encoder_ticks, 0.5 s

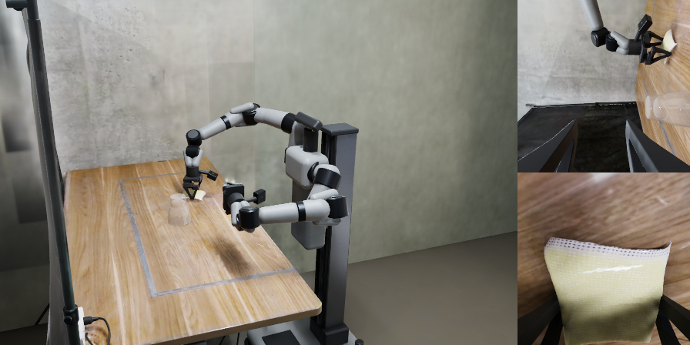R joints -92 58 -92 -77 -16 -53 -55, 448 -301 17, 0 0 -100, 43 90 0, 69. L joints 56 125 78 -96 10 -78 16, 428 150 208, 0 -100 7, -1 -7 -100, 40. Torso joints 515. Base. Camera 890 1671 849, -33 -88 -34, -93 36 0
1004,2708,1002,1177,1865,1442,1419,69,2680,3467,2937,956,2166,1160,2231,40,515,0,0,2048

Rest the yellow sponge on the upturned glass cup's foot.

928,2708,1014,1222,2010,1369,1283,64,2680,3467,2937,956,2166,1160,2231,40,515,0,0,2048
